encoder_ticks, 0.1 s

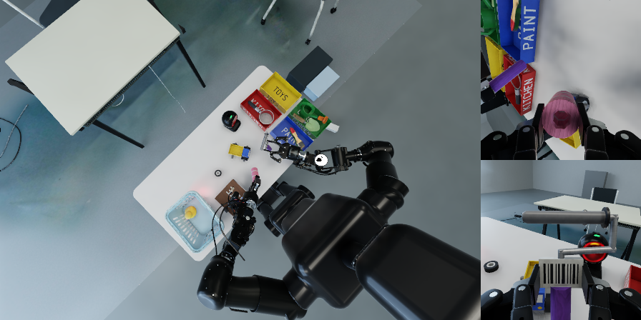R joints 9 -37 35 109 38 7 25, 399 -139 205, 88 44 -18, 46 -88 8, 46. L joints -99 28 42 -113 -4 10 -8, 314 24 177, 27 -66 -70, -19 68 -71, 37. Camera 385 66 1047, 7 -7 -100, -71 -71 0
2147,1632,2445,3286,2476,2124,2333,46,925,2365,2526,760,2007,2157,1953,37

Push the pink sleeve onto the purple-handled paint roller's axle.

2147,1632,2445,3286,2476,2124,2333,0,944,2380,2554,765,2117,2182,1876,0
